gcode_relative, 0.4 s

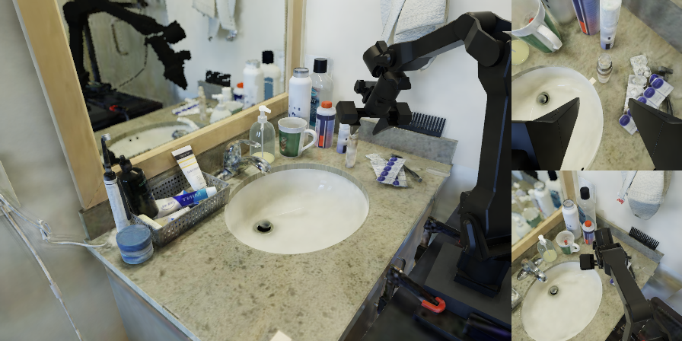R 343 -271 143, 36 -27 -89, -71 -70 -7, 59. Camera 37 577 524, 54 -67 -51, -78 -62 -1

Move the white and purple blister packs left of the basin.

G91 G1 X-44.2 Y-8.6 Z-47.3 A1.7 B4.2 C-23.4 S59.9
